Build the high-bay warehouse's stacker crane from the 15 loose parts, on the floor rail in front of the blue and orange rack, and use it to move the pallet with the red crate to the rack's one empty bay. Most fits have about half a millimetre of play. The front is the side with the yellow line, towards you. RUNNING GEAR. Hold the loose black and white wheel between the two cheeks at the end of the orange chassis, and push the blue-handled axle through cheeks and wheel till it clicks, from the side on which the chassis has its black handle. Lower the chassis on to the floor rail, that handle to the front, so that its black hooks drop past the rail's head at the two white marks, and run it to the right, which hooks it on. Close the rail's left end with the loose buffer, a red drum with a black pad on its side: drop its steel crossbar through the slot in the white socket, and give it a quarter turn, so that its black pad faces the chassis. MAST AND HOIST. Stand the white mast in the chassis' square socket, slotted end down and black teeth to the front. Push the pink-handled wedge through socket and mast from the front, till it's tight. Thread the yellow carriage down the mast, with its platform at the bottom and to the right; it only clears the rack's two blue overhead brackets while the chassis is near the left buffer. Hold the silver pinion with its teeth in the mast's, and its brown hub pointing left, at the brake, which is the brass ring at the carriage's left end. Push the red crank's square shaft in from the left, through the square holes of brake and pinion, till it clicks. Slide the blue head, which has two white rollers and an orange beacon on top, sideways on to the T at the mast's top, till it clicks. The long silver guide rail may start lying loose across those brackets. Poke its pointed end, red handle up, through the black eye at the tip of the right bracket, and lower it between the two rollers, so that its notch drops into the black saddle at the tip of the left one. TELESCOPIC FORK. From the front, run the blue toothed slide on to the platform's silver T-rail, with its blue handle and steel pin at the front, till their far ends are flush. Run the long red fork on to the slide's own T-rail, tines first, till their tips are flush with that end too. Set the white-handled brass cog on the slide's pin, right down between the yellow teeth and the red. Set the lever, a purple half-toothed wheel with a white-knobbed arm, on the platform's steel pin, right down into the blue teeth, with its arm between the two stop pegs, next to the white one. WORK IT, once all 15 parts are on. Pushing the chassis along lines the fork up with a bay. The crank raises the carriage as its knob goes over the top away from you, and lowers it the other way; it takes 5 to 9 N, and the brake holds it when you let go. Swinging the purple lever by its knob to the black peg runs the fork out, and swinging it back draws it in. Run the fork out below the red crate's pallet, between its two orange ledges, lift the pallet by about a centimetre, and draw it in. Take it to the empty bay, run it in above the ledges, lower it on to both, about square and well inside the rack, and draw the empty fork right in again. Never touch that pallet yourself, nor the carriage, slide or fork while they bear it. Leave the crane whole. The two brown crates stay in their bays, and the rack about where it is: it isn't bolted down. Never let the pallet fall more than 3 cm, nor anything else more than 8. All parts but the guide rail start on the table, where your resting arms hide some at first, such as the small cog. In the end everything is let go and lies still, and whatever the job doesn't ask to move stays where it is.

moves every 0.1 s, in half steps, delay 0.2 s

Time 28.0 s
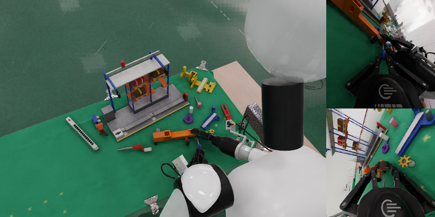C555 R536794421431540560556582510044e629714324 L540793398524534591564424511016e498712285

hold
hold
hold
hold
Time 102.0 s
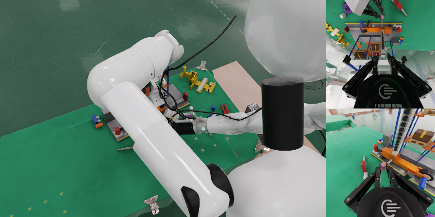C555 R481782420416548524526499596017e615706382 L474730433476589538415500447032e469628355

R496502501
R497502504
R497500506
R497502504
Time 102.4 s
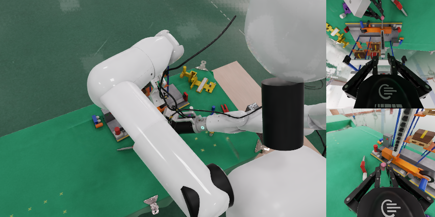C555 R481783421415548523526499597017e614706381 L474730433476589538415500447032e469628355

R497502504
R497500506
R497500504
R497500506
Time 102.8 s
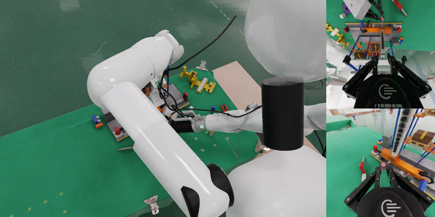C555 R480783422415548523526499597017e613706380 L474730433476589538415500447032e469628355

R494500509
R494500511
R494500509
R492500511
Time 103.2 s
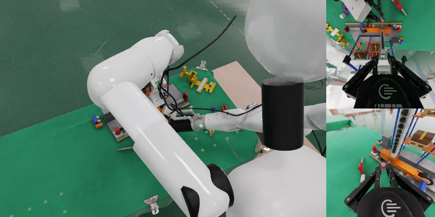C555 R479783423415548523526499597017e612707380 L474730433476589538415500447032e469628355

R492500513
R494500511
R495498507
R495500505
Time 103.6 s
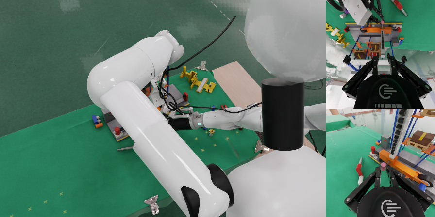C555 R478783426416548523526499597017e610707380 L474730433476589538415500447032e469628355

R497500506
R497500506
R495500505
R495500507
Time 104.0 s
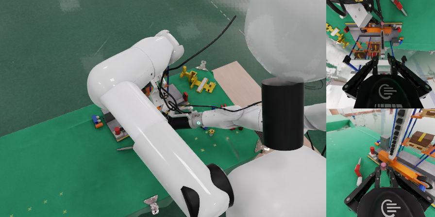C555 R477783427416548523525499597017e608707380 L474730433476589538415500447032e469628355

R495498505
R495498505
R497500504
hold
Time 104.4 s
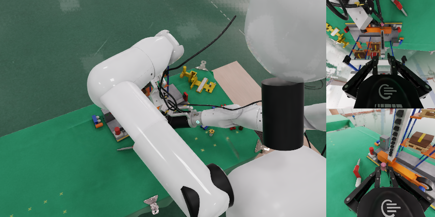C555 R476783428416548523526499597017e607707380 L474730433476589538415500447032e469628355

hold
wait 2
R497500504
R492500509
R492498513
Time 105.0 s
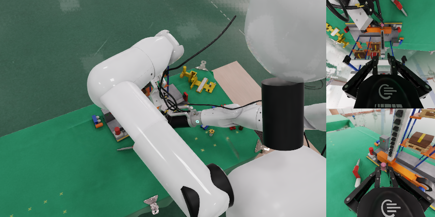C555 R476783428416548523525499597017e606706380 L474730433476589538415500447032e469628355

R492498513
R493496515
R494494519
R500500500500500500490
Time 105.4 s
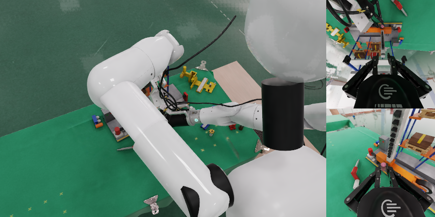C555 R475783430415548522525499597017e604706380 L474730433476589538415500447032e469628355

R500500500
hold
hold
hold
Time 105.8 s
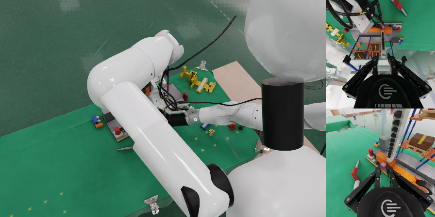C555 R474783430415548522525500597017e603706380 L474730433476589538415500447032e469628355

hold
R500498510
R499494516
R498494522
R499492526
R498490530
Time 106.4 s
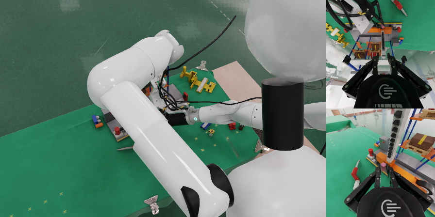C555 R474783430415549520524500597017e602705381 L474730433476589538415500447032e469628355

R500500500500500500490
hold
hold
hold
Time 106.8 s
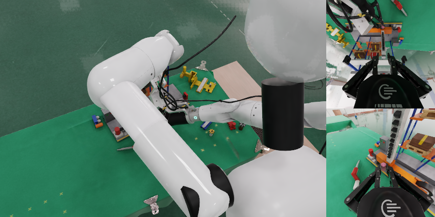C555 R474782430415549519523501597018e601705381 L474730433476589538415500447032e469628355

hold
R500500502500500500514
R500500502500500500512
R500498502500500500510
hold
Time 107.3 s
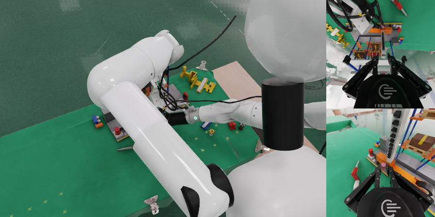C555 R474782430415549520523501597023e601705381 L474730433476589538415500447032e469628355

hold
hold
hold
R525490497
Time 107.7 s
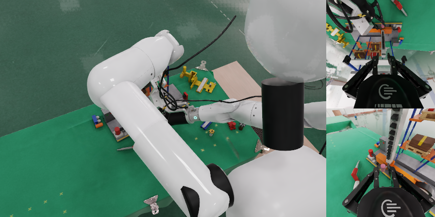C555 R474782430415548520523501597028e603705382 L474730433476589538415500447032e469628355

R547476490
R567486513503506496500
R575500536501512494500
R572498550501516494500
R543496532503510496500
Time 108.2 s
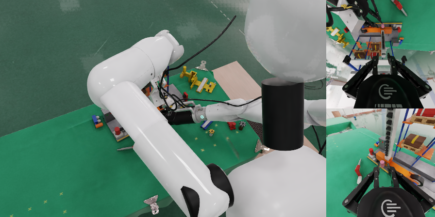C555 R482779430416549521526502597028e613703386 L474730433476589538415500447032e469628355

R539496532502510498500
R548498537498514498500
R562500548499518496500
R542496538500512498500
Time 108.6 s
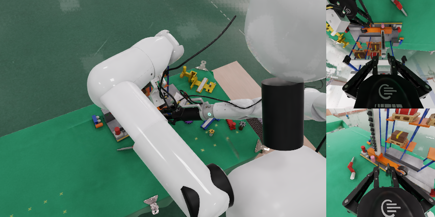C555 R492779437419551529534502594028e621697392 L474730433476589538415500447032e469628355

R540498534498512498500
R548500536496516497500
R562500548499520496500
R540498534500512498500
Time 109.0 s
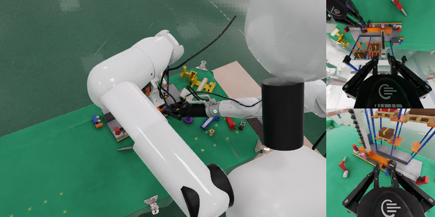C555 R502779444423553536543502590028e624691397 L474730433476589538415500447032e469628355

R539502530498512498500
R548502536496514497500
R563502546496518497500
R542500534500512498500
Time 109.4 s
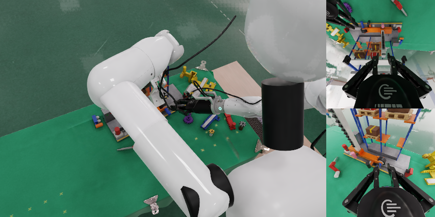C555 R511779452428555543552502585028e627688399 L474730433476589538415500447032e469628355

R540506528498512498500
R547510531496514497500
R563510544498518498500
R541506532500512498500
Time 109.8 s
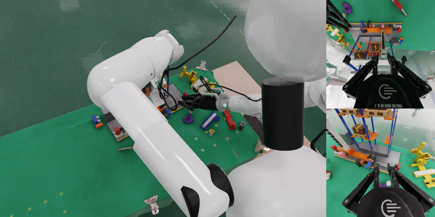C555 R520780459434557549560502580028e630686400 L474730433476589538415500447032e469628355

R540512528498512498500
R549516534496514497500
R563518546496518497500
R543510532498514498500
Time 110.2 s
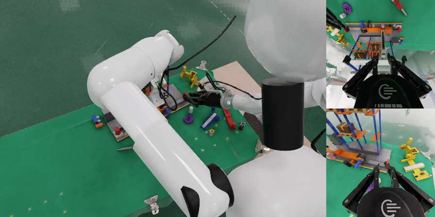C555 R530782466439558554567502574028e632685400 L474730433476589538415500447032e469628355

R540512528498512498500
R547516531496514497500e508508491
R561520544496518497500e508510489
R542516526498514500500
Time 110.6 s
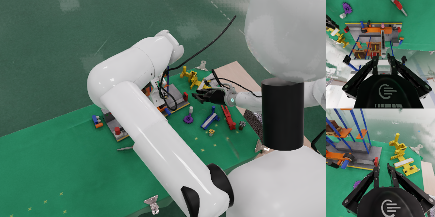C555 R539784473446560559574501567028e633685399 L474730433476589538415500447032e469628355

R539516522498512500500
R545518531496514499500
R555518541496516497500
R536512527498512500500
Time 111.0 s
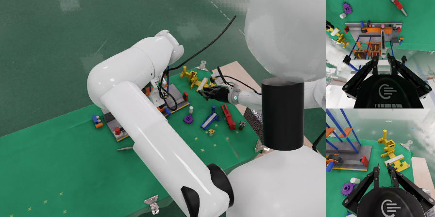C555 R549787480453562563580501559028e634687398 L474730433476589538415500447032e469628355

R525510519498510500500
R525512517498508500500
R527510519498508500500
R521508516498508500500
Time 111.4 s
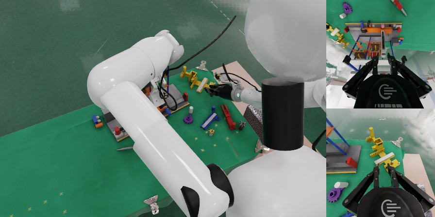C555 R557790486459563566585501552028e633687398 L474730433476589538415500447032e469628355

R515508509
R511504508500504500500
R511504508
R511506506500504500500
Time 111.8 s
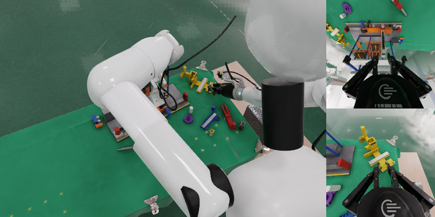C555 R561791489462564567587501549028e633687398 L474730433476589538415500447032e469628355

R509506506498504500500
R509506506
R505502505
hold
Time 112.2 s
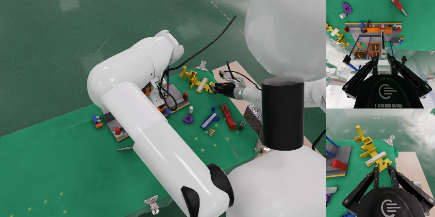C555 R564792491464564568589500546028e632687398 L474730433476589538415500447032e469628355

hold
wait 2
R491516515
R484530530
R479530525
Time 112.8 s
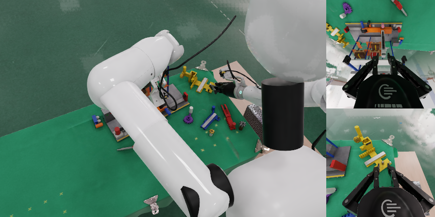C555 R564792492464564568589501546028e631687398 L474730433476589538415500447032e469628355

R475526512
R483514503500500500472
R492506499500500500472
R495504495500500500482
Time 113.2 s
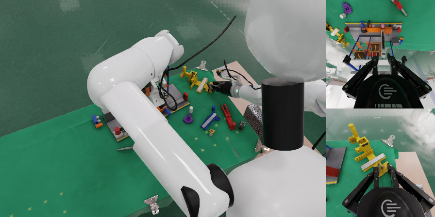C555 R562797498465564568589500546023e624692396 L474730433476589538415500447032e469628355

R498502498500500500491
R499502496500500500491
R499502496498500500491
R499494496
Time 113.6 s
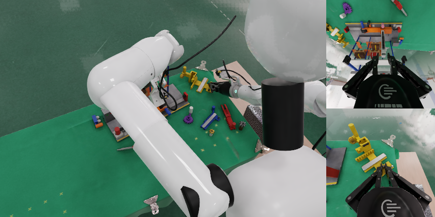C555 R561797498465564569589500545010e623692396 L474730433476589538415500447032e469628355

R501484494
R503462494
R508442501
R510454510
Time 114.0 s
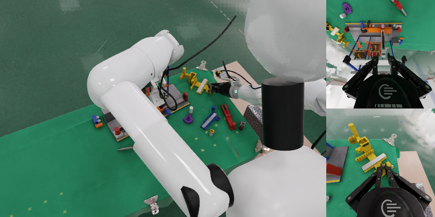C555 R561796495464565567589501546010e625690398 L474730433476589538415500447032e469628355

R512478512
R507496505
R499496504
R499496504
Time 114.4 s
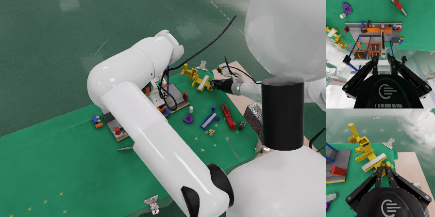C555 R562790495465564568589501545010e629684401 L474730433476589538415500447032e469628355

R499496504
R499496504
hold
hold
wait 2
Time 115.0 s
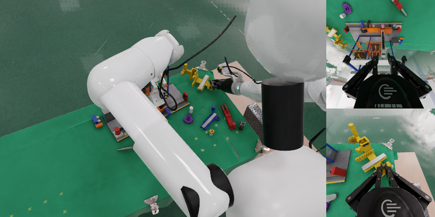C555 R562790496465564568589501546010e630684401 L474730433476589538415500447032e469628355

R514490492498488500491
R525478486494476499491
R544480470490474498491
R545484454488478498491
R525494429486478499491
R510492427487480504491
